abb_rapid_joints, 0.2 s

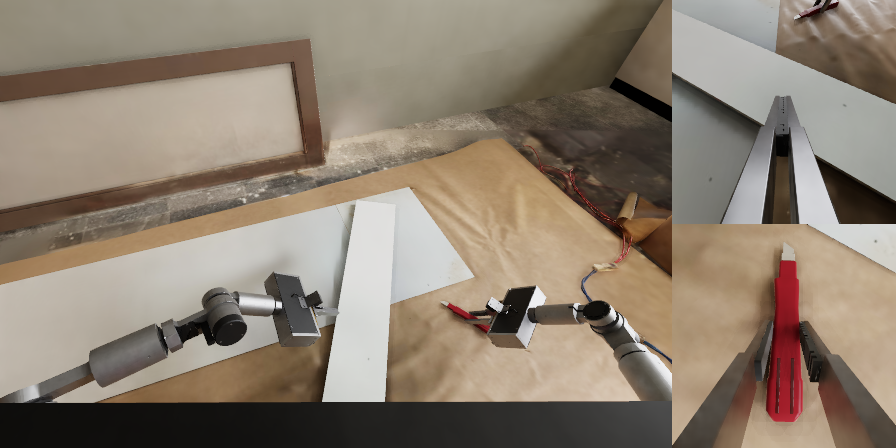R joints 119 -61 -107 -39 74 58 -83, 540 -380 21, 36 46 -82, 79 -62 0, 22. L joints -105 -83 151 -82 -31 37 19, 508 6 123, 26 -70 -67, -94 -35 1, 0. Torso joints 15. Base. Camera 143 -2 865, 66 0 -75, 0 -100 0
T_ROB_R: MoveAbsJ [119.4,-61.3,-106.8,-39.2,73.9,58.1,-82.7], vmax, fine, tool0;
T_ROB_R: g_MoveTo 22.4;
T_ROB_L: MoveAbsJ [-104.6,-82.8,150.9,-81.9,-31.0,36.9,19.4], vmax, fine, tool0;
T_ROB_L: g_MoveTo 0.0;
Set_torso [14.6];
Set_base [0.0,0.0,0.0];

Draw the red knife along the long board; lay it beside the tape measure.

T_ROB_R: MoveAbsJ [118.8,-60.0,-106.8,-45.7,71.1,60.3,-75.4], vmax, fine, tool0;
T_ROB_R: g_MoveTo 0.0;
